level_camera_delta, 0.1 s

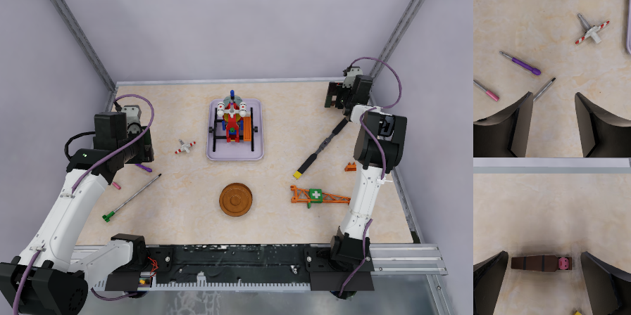R 402 820 740, 1 47 88, 100 0 -1, 87. L -305 669 403, -1 71 71, 100 1 1, 49. Camera 855, -2 87 49, 100 2 0

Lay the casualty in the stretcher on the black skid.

R500512494497503502501 L502500500500501500500
